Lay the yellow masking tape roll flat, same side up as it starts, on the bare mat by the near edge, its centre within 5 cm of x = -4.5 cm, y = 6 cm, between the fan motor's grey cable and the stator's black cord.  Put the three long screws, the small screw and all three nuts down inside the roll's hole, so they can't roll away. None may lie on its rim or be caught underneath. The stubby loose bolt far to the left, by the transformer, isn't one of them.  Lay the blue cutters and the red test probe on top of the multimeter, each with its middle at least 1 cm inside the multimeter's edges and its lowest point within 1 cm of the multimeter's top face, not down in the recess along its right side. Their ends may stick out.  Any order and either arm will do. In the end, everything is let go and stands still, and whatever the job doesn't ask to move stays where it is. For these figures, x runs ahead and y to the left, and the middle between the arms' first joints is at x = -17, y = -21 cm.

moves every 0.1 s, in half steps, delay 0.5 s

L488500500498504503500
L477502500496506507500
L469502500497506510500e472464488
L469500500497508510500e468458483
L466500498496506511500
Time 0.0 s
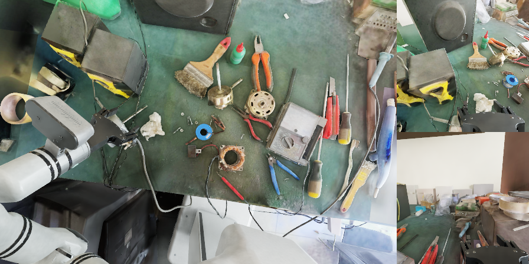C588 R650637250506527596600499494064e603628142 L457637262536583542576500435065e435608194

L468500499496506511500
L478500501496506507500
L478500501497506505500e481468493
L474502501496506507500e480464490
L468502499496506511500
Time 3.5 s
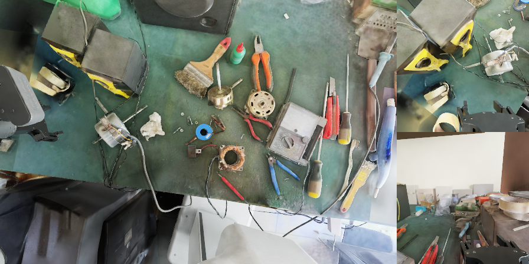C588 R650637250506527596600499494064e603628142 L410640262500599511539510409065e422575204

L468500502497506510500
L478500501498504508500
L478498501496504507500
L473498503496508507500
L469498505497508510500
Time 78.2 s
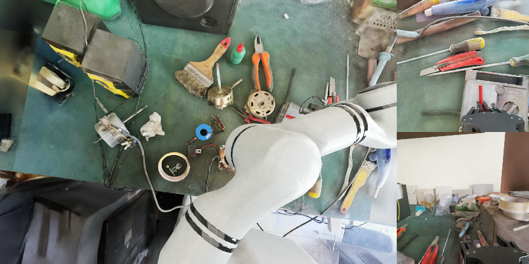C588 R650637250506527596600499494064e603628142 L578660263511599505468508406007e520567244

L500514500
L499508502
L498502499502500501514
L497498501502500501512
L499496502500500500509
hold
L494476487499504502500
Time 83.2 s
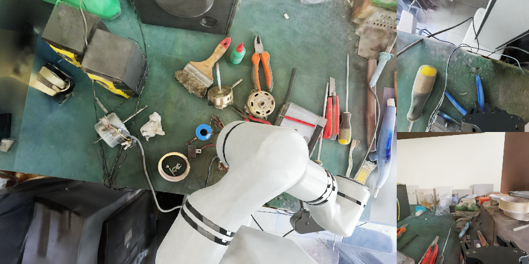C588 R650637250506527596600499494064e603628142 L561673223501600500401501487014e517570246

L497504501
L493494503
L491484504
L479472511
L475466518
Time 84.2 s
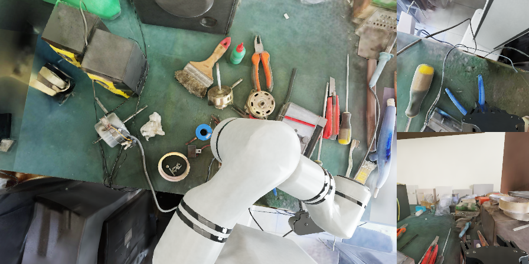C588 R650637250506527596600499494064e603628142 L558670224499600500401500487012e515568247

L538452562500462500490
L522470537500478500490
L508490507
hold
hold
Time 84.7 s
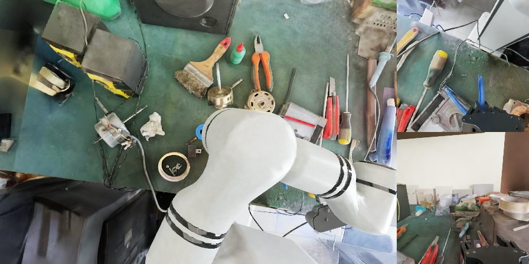C588 R650637250506527596600499494064e603628142 L560656233500600500404500472012e512561249

hold
L507504504498498499490e503504499
L519518518498494499490e512516495
L530534536500488500490e522530490
L527544544500486500490e529536487
L520544540500488500490e524534487
L511532528500492500490e518524490
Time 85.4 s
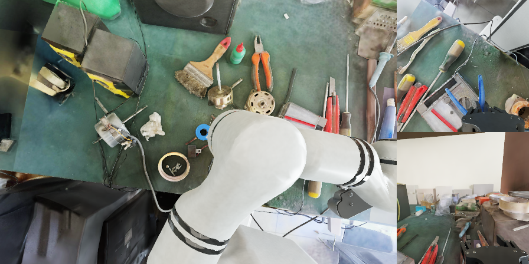C588 R650637250506527596600499494064e603628142 L564651239500600500409500459012e513559248

L504514509e509512493
hold
hold
hold
hold
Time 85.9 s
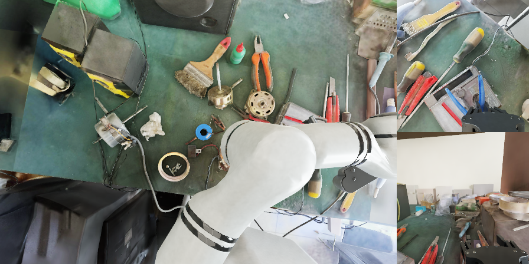C588 R650637250506527596600499494064e603628142 L570659249500600500413500451012e518565246

L500508500
L500514500
L500512500
L499508502
L501502503502500501514
L501498503502500501507
hold
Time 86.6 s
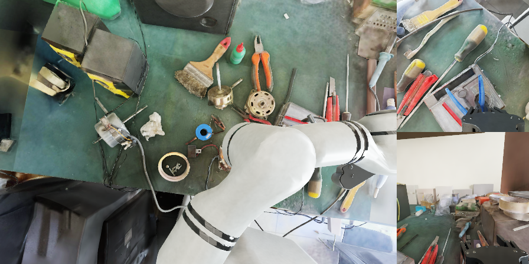C588 R650637250506527596600499494064e603628142 L570661249500600500413500450012e519567245

hold
L486476501
L472450500
L452446502500500500530
L439454501500498500530
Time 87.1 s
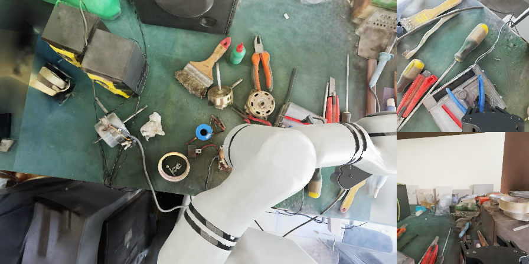C588 R650637250506527596600499494064e603628142 L570662249500600500413500451020e518567245

L432456501500498500520
L433456502501498498505
L460474504
L489490507
hold
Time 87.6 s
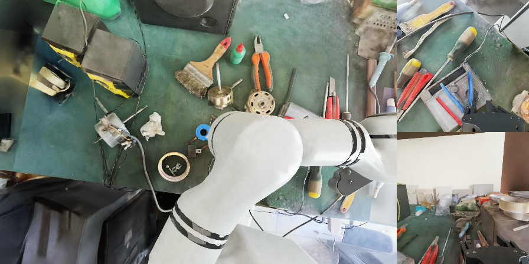C588 R650637250506527596600499494064e603628142 L563654247499600500413500451037e512561248

hold
hold
hold
hold
hold
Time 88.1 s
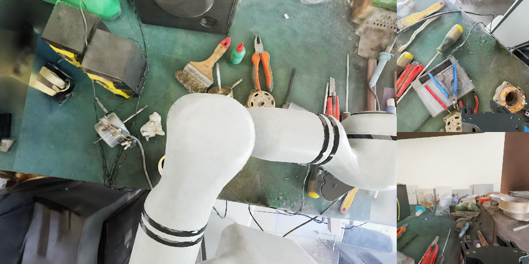C588 R650637250506527596600499494064e603628142 L553648247500600500413500450049e501556252

hold
hold
hold
hold
hold
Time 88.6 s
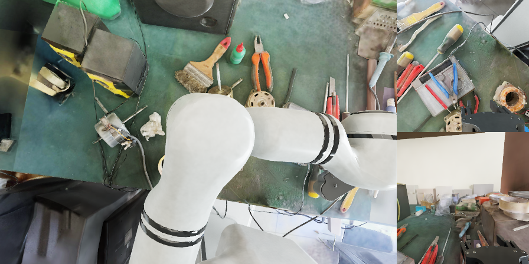C588 R650637250506527596600499494064e603628142 L553647247500600500413500450049e501556252

hold
hold
hold
hold
hold
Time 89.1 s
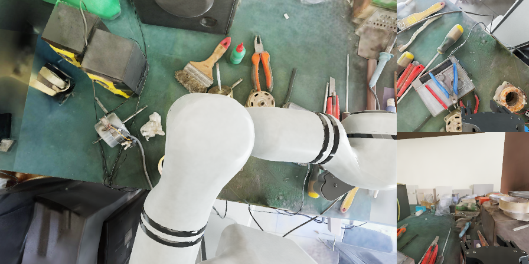C588 R650637250506527596600499494064e603628142 L553647247500600500413500450049e501556252

done
